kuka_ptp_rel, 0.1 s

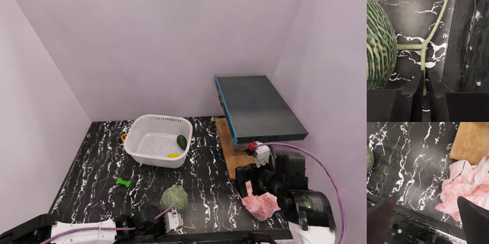R joints -5 46 68 -68 -22 -15, 188 -266 273, 68 31 -67, 36 -93 -7, 86. L joints -69 76 21 14 7 9, 101 17 27, 17 -73 -66, -98 -18 -4, 5. Camera -68 -53 856, 69 0 -73, -3 -100 -3

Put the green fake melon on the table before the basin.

L: PTP_REL {A1 -0.02, A2 -0.02, A3 0.03, A4 0.03, A5 -0.07, A6 -0.03}
L: GRIP(0.0)
